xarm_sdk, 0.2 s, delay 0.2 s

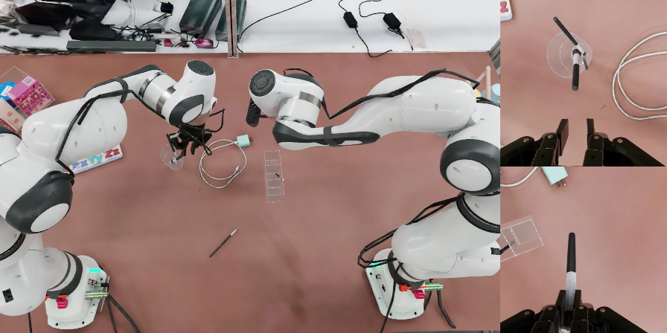R 448 -184 241, 25 -30 -92, 92 -22 32, 14. L 374 158 204, -17 23 -96, 28 -92 -27, 26. Camera -167 -20 1220, 43 -2 -90, -3 -100 1
right.set_servo_cartesian([448.0, -184.1, 241.2, 160.8, 12.6, 72.4])
right.set_gripper_position(138)
left.set_servo_cartesian([374.4, 158.3, 203.9, -164.3, 5.5, 18.7])
left.set_gripper_position(249)

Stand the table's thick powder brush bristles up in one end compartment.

right.set_servo_cartesian([398.4, -129.7, 247.5, 165.5, 24.5, 77.8])
right.set_gripper_position(0)
left.set_servo_cartesian([432.7, 169.0, 180.3, -159.4, 10.8, 22.4])
left.set_gripper_position(243)
